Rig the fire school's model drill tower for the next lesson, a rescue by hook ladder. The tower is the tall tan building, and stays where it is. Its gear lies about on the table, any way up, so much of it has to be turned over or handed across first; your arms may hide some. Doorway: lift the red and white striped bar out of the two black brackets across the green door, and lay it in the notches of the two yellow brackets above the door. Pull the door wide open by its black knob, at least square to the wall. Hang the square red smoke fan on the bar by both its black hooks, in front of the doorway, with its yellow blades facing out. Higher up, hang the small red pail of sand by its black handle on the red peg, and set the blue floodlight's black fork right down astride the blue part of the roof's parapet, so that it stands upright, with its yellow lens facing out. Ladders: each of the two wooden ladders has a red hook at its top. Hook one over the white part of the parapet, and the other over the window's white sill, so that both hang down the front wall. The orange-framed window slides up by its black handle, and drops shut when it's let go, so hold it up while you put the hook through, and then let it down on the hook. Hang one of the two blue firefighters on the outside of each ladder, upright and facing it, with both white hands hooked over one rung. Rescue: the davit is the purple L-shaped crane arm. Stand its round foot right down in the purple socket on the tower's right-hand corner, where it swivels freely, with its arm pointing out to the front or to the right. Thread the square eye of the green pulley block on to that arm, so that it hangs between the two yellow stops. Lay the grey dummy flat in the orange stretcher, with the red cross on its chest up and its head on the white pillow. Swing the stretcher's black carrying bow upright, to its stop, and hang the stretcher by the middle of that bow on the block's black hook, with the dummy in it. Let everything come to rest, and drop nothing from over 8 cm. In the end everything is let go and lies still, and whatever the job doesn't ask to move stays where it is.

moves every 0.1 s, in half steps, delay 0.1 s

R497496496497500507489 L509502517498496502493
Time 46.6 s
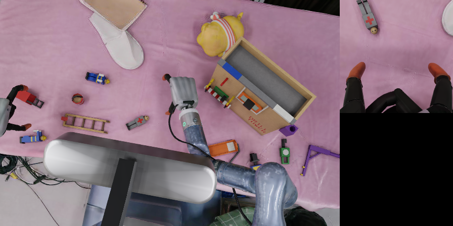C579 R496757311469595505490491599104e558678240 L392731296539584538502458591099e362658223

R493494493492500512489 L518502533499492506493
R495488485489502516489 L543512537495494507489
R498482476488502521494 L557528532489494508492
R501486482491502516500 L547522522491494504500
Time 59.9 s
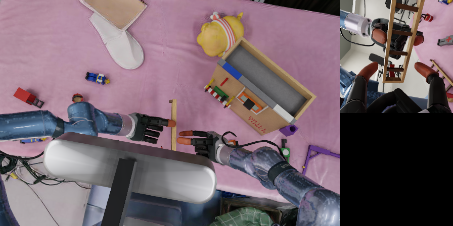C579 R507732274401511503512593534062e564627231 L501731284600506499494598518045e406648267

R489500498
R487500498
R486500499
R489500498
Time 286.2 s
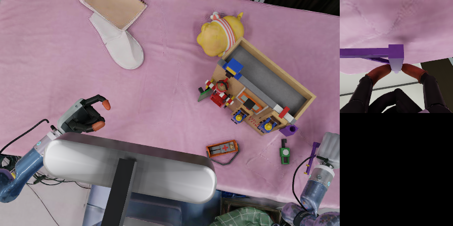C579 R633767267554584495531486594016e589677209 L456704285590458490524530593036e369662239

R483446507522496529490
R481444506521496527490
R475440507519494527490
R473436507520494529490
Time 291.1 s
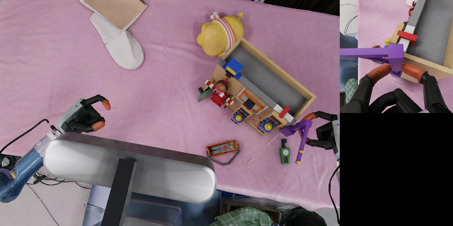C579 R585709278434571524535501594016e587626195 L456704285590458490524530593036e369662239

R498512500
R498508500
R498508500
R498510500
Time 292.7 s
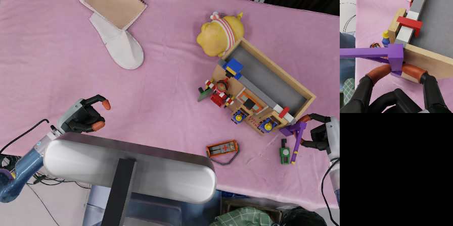C579 R585717278434571524535501594015e590632197 L456704285590458490524530593036e369662239

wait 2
R500500500500500500520
R500500500500500500520
R500500500500500500512
R500500500500500500505
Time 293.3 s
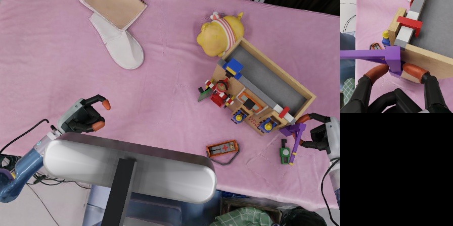C579 R585717278434571524535501594024e590632197 L456704285590458490524530593036e369662239

hold
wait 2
R511488496
R525474491
R542464486500504498500
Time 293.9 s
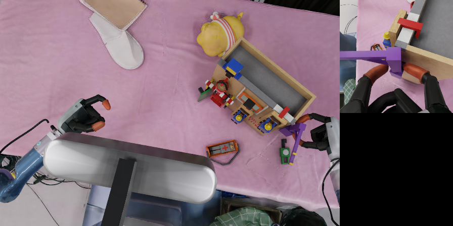C579 R586715277433570523535502594025e590631196 L456704285590458490524530593036e369662239

R545462481499506496500
R538486464495514493507
R532510451492522491507
R520532443489528496508
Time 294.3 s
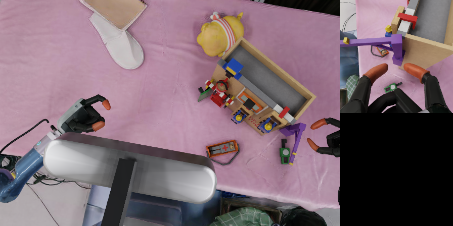C579 R593711272437573526541502591028e588626193 L456704285590458490524530593036e369662239

R514542445491530496507
R506536458494524499505
R503540463492524501507
R503550461491528496507
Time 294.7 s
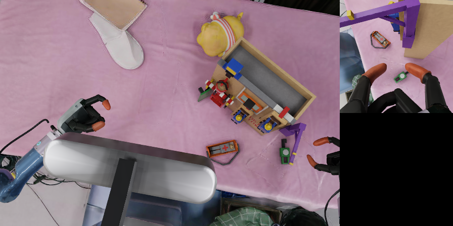C579 R596719262446578532556505582033e588626191 L456704285590458490524530593036e369662239

R500544465492524499505
R497546470492524501507
R502556469491530494507
R496542478494522499505
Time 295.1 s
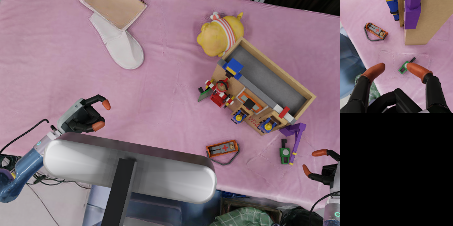C579 R598728255456583536571507570038e591632193 L456704285590458490524530593036e369662239

R491542485494522501507
R501554486491530494507
R492566489489534496508
R491564496489534496507
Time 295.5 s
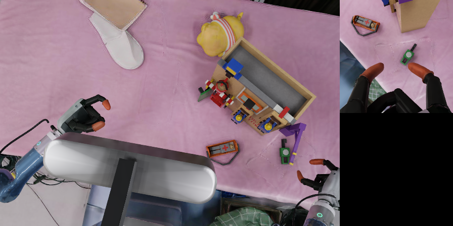C579 R599739251467586538584508554042e594645199 L456704285590458490524530593036e369662239

R493560505489534494505
R494558513489532494500
R495556525491532494500
R499556529488534492500
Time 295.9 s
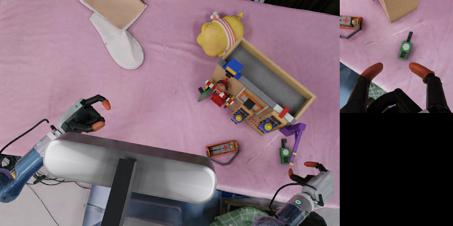C579 R599751252481591537595507531045e591662211 L456704285590458490524530593036e369662239

R497556539488534492500
R498552543491530494500
R497532529495518497500
R500526522498514498500
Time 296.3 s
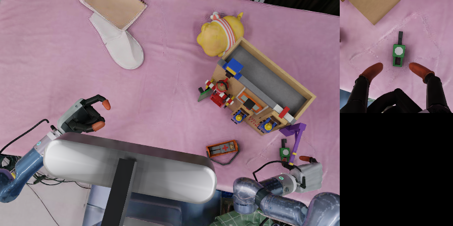C579 R599761259494594533599503510045e582674223 L456704285590458490524530593036e369662239

R502528522495514497500
R496530525498512498500
R497524519498508498500
R500514510
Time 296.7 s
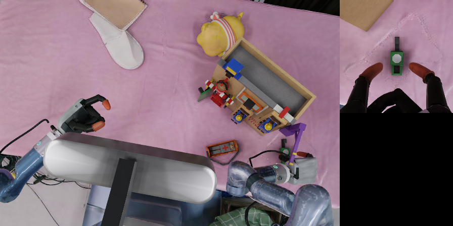C579 R599766263498595531600501501045e577679226 L456704285590458490524530593036e369662239

R499512506
R499514504
R497514505
R499512506
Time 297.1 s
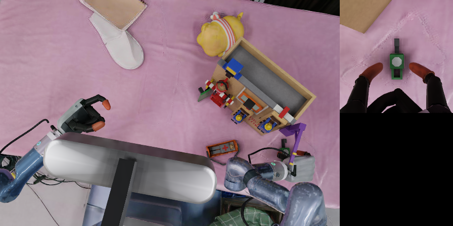C579 R599769264499595530600501500045e574682227 L456704285590458490524530593036e369662239

R499510506
R499510504
R501510504
R501506504
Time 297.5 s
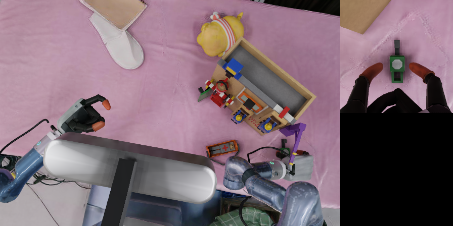C579 R599771265499595530600501500045e573683227 L456704285590458490524530593036e369662239

hold
hold
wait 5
R500506500
R500510502
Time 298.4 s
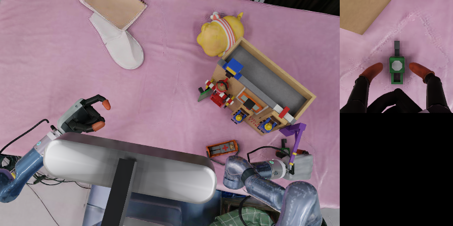C579 R599772266499595530600501500045e573684228 L456704285590458490524530593036e369662239

R500512502
R502506502
R500506502500498500500
R502510502
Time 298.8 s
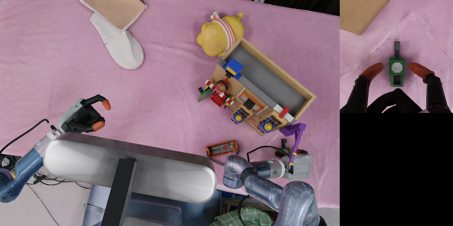C579 R599774266499595530600501501045e572685228 L456704285590458490524530593036e369662239

R502512502
R502508500
R500508500
R500510502
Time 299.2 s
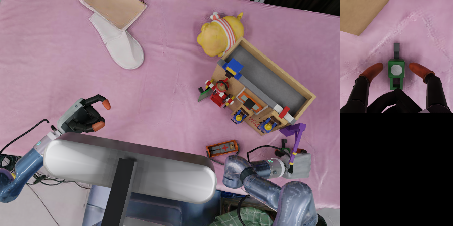C579 R599775267499595530600501501045e571686227 L456704285590458490524530593036e369662239

R500512502
R500506502
R500508502
R500510502
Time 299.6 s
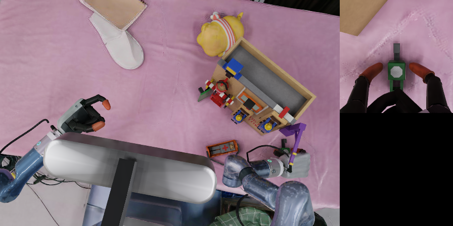C579 R599777267499595530600501501045e570688227 L456704285590458490524530593036e369662239

R498510502
R500504500500498500460
R500500500500498500460
R502500500500500500475
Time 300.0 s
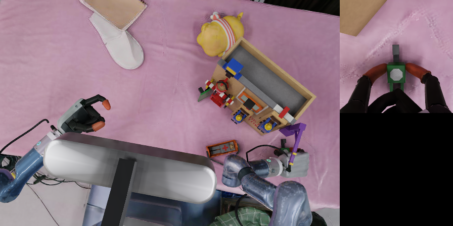C579 R599779268498595530600501502029e569689227 L456704285590458490524530593037e369662239

R502500500500502500475
R502500500500502500475
hold
hold
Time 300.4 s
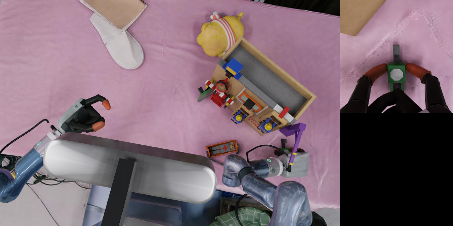C579 R599779267498595530600501501030e570688227 L456704285590458490524530593037e369662239

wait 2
R500480500
R500460500
R508444501498490498490
R512440498493480497490
R518438488489470496490
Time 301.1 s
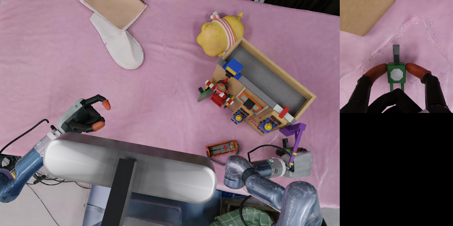C579 R599771267497596528600502506030e574682227 L456704285590458490524530593037e369662239

R519436484487466496490
R521438482487464496490
R519440482489462496490
R516444479491462494490
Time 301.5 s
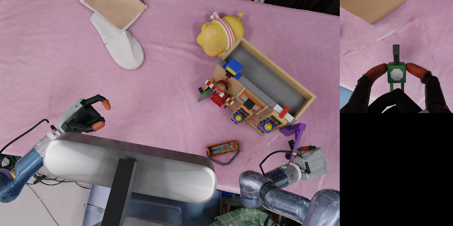C579 R601759265493598518595501531030e583668223 L456704285590458490524530593037e369662239

R516446477490464492490e522426474
R512450477490464492490e516428475
R510450480490464492490
R508452478490462490490
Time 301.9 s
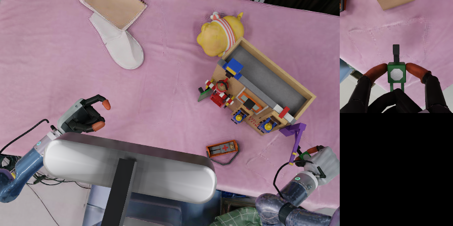C579 R603749261495599509583499556030e587653218 L456704285590458490524530593037e369662239

R509454474492464487490
R507458474494464489490
R505460475494464489490
R505460475493466485490
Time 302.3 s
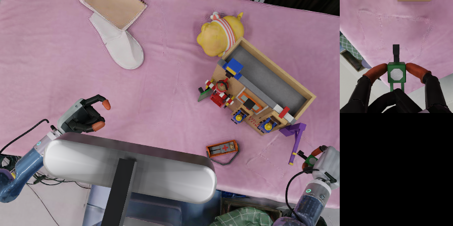C579 R604740257501600503564497576030e590642210 L456704285590458490524530593037e369662239

R502460477495466485490
R500464478497464486490
R502466475497464484490
R502468475499466482490
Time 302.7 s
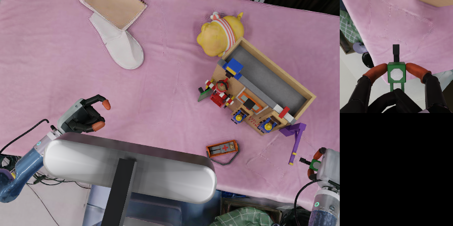C579 R603733253510599502541494591030e590634202 L456704285590458490524530593037e369662239

R498466478499466482490
R496468478501466482490
R496470478503466481490
R494474479503468481490
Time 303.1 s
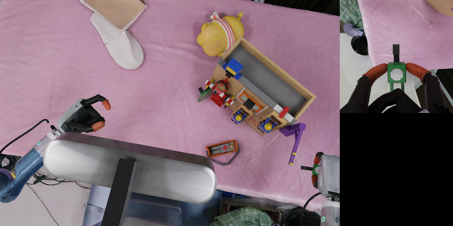C579 R601727249522597507515490598030e589629195 L456704285590458490524530593037e369662239

R492474481502468479490
R488476482504468479490
R488476482506468479490
R487480482507468480490
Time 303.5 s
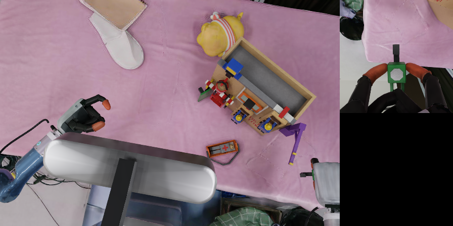C579 R598722246533593516489486598030e589628192 L456704285590458490524530593037e369662239

R485480484507468480490
R481484485509470480490
R479486486509470480490
R479490486509474482490
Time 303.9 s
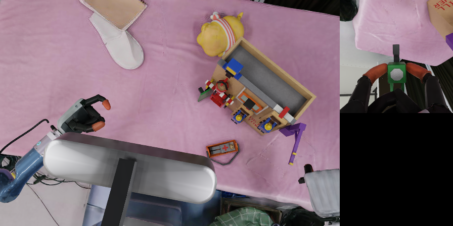C579 R594717244541586531465484592030e590630190 L456704285590458490524530593037e369662239

R482490489509478484490
R480494490508478486490
R482494491509478484490
R480494491509480484490
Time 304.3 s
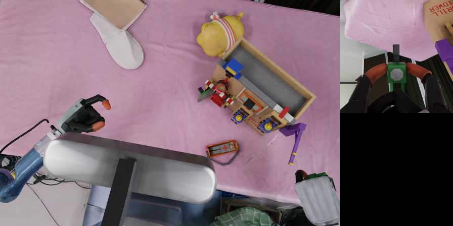C579 R590715242545578544447484583030e592632188 L456704285590458490524530593037e369662239

R478494492510480486490
R477494494512480486490
R477494494514478485490
R473496495513476483490
